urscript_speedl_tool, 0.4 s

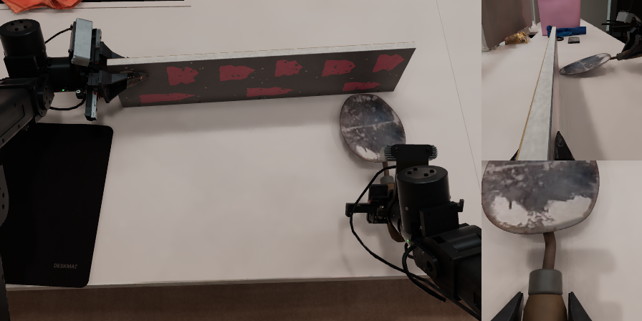R 252 811 316, -1 76 65, 100 0 1, 28. L -156 752 503, 100 -1 6, 6 1 -100, 13. Camera 856, 1 91 41, 100 -1 0

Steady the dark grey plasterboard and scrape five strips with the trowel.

speedl(in_tool([-0.001, 0.002, 0.001, 0.00, -0.01, 0.00]), a=5) # right
rq_move(203) # right
speedl(in_tool([0.000, 0.000, 0.000, 0.00, 0.00, 0.00]), a=5) # left
rq_move(255) # left
